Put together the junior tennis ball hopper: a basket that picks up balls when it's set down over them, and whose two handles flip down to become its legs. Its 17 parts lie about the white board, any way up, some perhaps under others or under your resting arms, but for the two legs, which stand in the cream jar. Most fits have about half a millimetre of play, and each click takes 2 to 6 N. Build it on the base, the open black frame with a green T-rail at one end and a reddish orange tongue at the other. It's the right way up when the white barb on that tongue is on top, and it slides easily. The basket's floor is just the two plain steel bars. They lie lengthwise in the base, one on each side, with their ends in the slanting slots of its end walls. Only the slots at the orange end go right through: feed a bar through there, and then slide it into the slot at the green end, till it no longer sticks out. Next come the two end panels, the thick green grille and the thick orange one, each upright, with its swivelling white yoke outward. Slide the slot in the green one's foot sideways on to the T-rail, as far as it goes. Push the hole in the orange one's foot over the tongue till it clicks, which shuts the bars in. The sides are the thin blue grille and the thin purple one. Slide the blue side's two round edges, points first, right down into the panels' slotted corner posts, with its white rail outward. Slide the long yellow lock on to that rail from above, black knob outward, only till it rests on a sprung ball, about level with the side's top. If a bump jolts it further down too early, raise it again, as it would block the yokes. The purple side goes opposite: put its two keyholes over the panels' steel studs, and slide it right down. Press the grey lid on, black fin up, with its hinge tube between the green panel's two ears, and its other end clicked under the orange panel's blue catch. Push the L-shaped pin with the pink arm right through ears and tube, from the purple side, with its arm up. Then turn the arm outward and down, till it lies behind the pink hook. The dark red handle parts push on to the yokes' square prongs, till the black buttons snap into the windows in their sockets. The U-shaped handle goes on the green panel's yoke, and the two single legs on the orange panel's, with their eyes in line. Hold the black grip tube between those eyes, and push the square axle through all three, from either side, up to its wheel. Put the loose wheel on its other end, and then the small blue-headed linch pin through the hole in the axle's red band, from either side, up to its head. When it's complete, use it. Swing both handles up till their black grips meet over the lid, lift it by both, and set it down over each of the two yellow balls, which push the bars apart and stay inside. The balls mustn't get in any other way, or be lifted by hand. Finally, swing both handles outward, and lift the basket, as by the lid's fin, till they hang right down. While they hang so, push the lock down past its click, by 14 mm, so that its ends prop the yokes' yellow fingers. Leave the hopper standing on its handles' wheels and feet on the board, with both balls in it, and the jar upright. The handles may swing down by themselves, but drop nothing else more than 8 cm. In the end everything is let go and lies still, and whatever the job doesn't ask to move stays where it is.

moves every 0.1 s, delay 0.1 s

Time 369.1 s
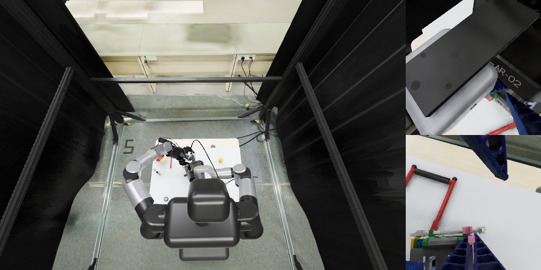C566 R486827340480577560594496535008e560748295 L484810340570571495463531413085e408724293

hold
hold
R503499502
R506499502
R508499502
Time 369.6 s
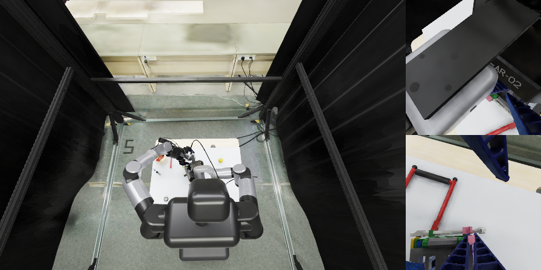C566 R486827340480577560593496535008e560748295 L484810340570571495463531413085e408724293

R506500501
R506501501
R508501502
R509500502
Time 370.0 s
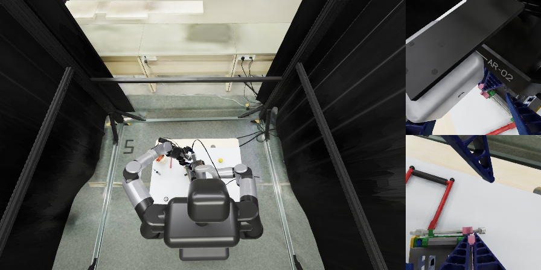C566 R488827341480577560594497535008e562748295 L484810340570571495463531413085e408724293

R506500501
R506501501
R508501501
R510501502
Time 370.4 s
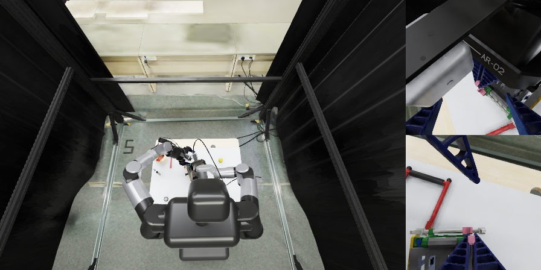C566 R491827342480577560594497535008e564747296 L484810340570571495463531413085e408724293

R506500501
R506500501
R507500501
R509500502500499500493
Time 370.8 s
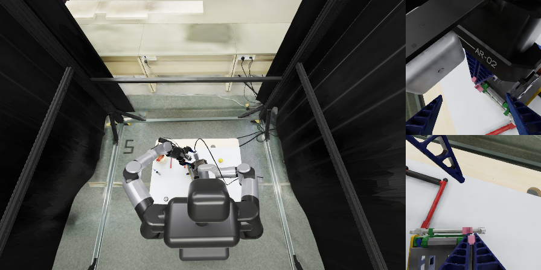C566 R493826342480577560594497535008e566747296 L484810340570571495463531413085e408724293

R507501501
R507501501
R507500501
R509500502
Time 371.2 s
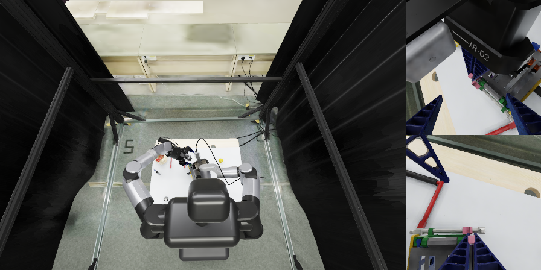C566 R495826343479577560593497536008e569746296 L484810340570571495463531413085e408724293

R507501501
R507501500
R508501501
R509501502500500501493
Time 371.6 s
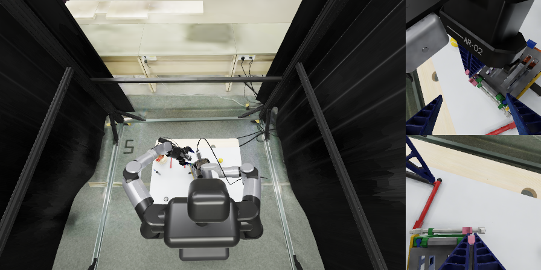C566 R497826344479577560593497536008e571745296 L484810340570571495463531413085e408724293

R507501501
R504500500
hold
hold
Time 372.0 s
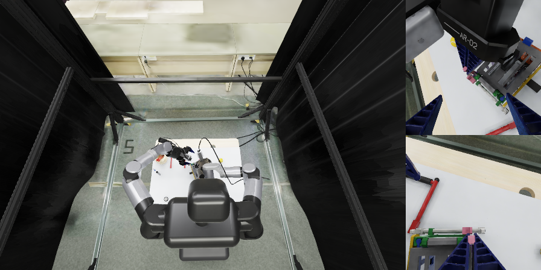C566 R499826344478577560593498536008e573745295 L484810340570571495463531413085e408724293

hold
hold
R507493502
R512485503
R518487505502501500493
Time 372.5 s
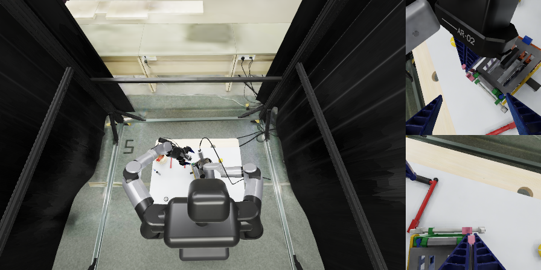C566 R501825344479577560593498536008e575744295 L484810340570571495463531413085e408724293

R518493506
R518499504
R515500503501500501493
R510500501
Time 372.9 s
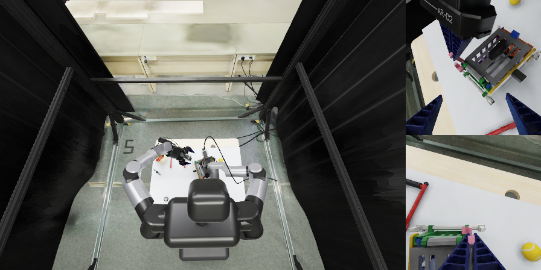C566 R508822347479575562594498535008e581741295 L484810340570571495463531413085e408724293

R507503500
R504505501
R506507501
R507507501
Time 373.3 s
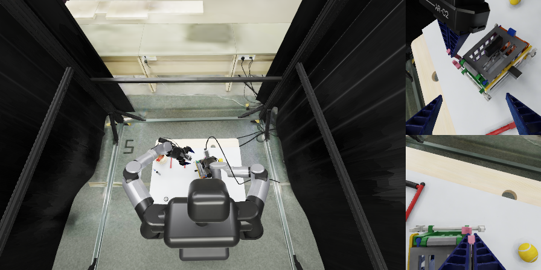C566 R511823347478575562594498535008e584741293 L484810340570571495463531413085e408724293

R507507500
R506507500500501500493
R504505500
R502503499
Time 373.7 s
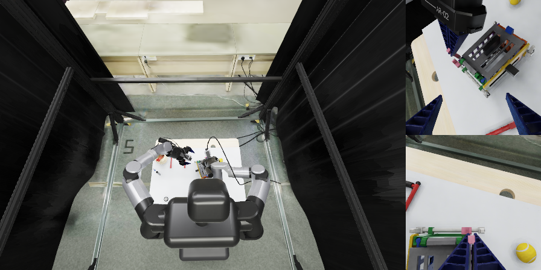C566 R513825348478575563594498534008e585742292 L484810340570571495463531413085e408724293

hold
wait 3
R503495500502500500493
R507489501504500501493
R516487504509501502493
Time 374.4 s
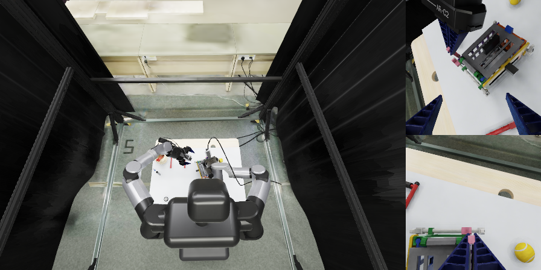C566 R514824348478574564594498534008e586742291 L484810340570571495463531413085e408724293

R520488506513502503493
R514494502508501502493
R510502500505501501493
R511505503507501502493
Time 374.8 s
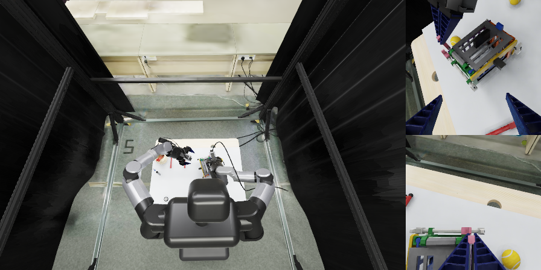C566 R520821350477563574595497532008e593743286 L484810340570571495463531413085e408724293

R514509503506501501493
R513508502505501500493
R508505501504501500493
R506506500
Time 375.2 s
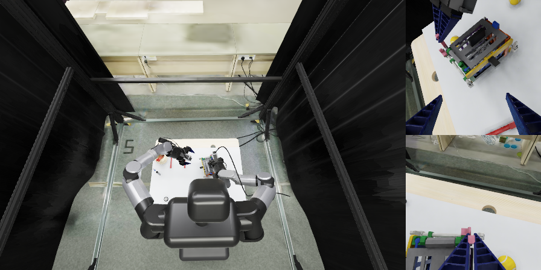C566 R525823351477556579595496531008e595746282 L484810340570571495463531413085e408724293

R504506501502500501493
R503506501
R503507500502500500493
R502506500
